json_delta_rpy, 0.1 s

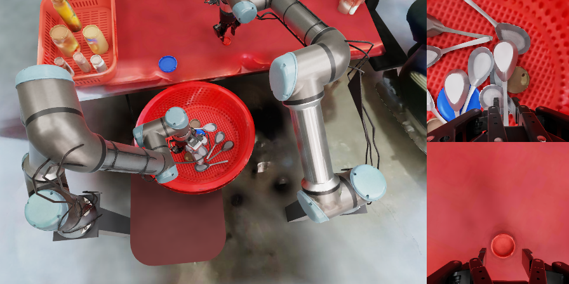R 737 -139 48, 0 0 -100, 49 -87 0, 54. L 274 87 -91, 0 0 -100, -70 71 0, 22. Camera -151 -7 1116, 34 -2 -94, -9 -100 -1

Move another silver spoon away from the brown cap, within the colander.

{"right": {"position": {"x": -2.0, "y": -3.8, "z": 7.1}}, "left": {"grip": 0.00}}
